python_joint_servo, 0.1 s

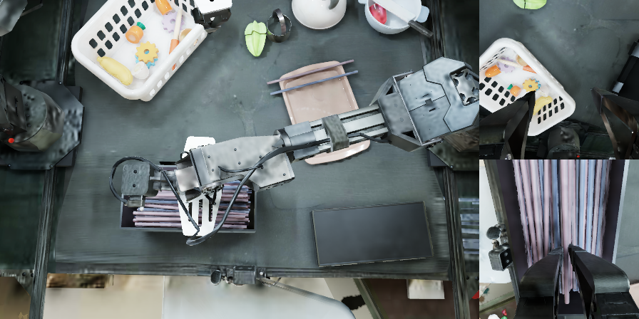R joints 17 41 -50 -1 88 19, -173 80 161, -3 18 -98, 100 -1 -3, 4. L joints 16 16 -33 0 106 -1, 116 65 280, 1 0 -100, -96 -27 -1, 61. Camera -250 -8 838, 21 3 -98, 1 -100 -3
right.servo_j([0.294, 0.712, -0.867, -0.021, 1.528, 0.327])
right.gripper.move(0.004)
left.servo_j([0.275, 0.287, -0.573, -0.001, 1.853, -0.015])
left.gripper.move(0.061)

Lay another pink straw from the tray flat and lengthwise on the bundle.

right.servo_j([0.299, 0.681, -0.776, -0.020, 1.468, 0.332])
right.gripper.move(0.000)
